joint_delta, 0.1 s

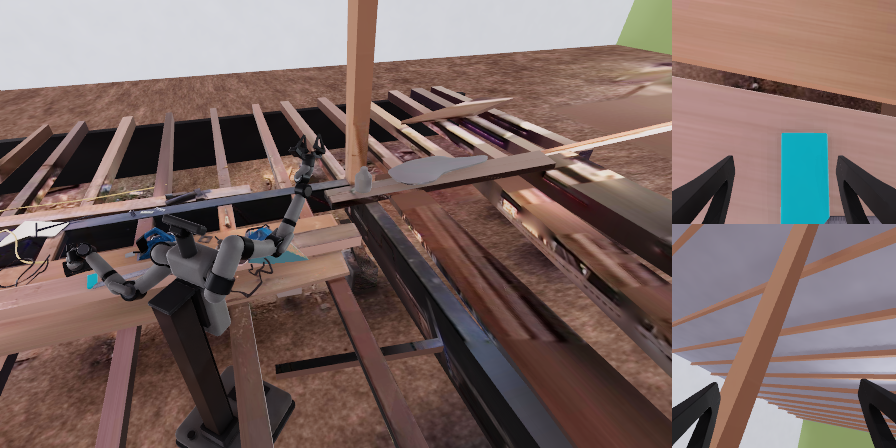R joints -48 -7 14 -83 -14 -17 -7, 686 -168 695, 57 15 81, -16 -94 28, 89. L joints 38 37 103 -92 -22 67 -84, -38 725 120, 33 46 -83, 81 -58 0, 65. Torso joints 708. Base. Camera -642 -938 1321, 73 35 -59, 44 -90 0

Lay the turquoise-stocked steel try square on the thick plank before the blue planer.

L518519507508515505500501 B500500500
